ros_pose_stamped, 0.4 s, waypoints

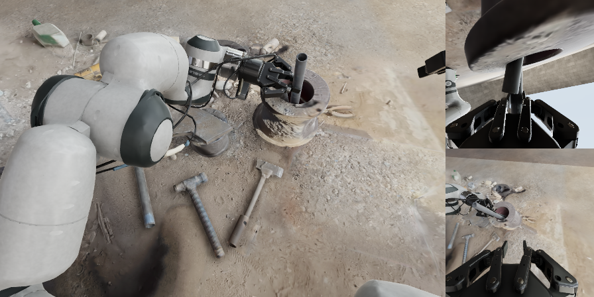R 461 -414 467, 53 18 -83, 27 -96 -4, 42. L 616 -192 291, -29 -95 -15, 90 -32 31, 29. Camera -16 -3 845, 59 3 -81, 3 -100 -2
right_pose: {position: {x: 0.4612, y: -0.4144, z: 0.4668}, orientation: {x: -0.949, y: -0.122, z: -0.285, w: 0.059}}
right_gripper: {position: 0.0421}
left_pose: {position: {x: 0.6157, y: -0.1922, z: 0.2906}, orientation: {x: 0.672, y: 0.352, z: -0.456, w: 0.465}}
left_gripper: {position: 0.0292}

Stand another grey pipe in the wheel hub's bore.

right_pose: {position: {x: 0.4612, y: -0.4144, z: 0.4669}, orientation: {x: -0.949, y: -0.122, z: -0.285, w: 0.059}}
right_gripper: {position: 0.0423}
left_pose: {position: {x: 0.6191, y: -0.1942, z: 0.2819}, orientation: {x: 0.672, y: 0.351, z: -0.456, w: 0.466}}
left_gripper: {position: 0.0001}
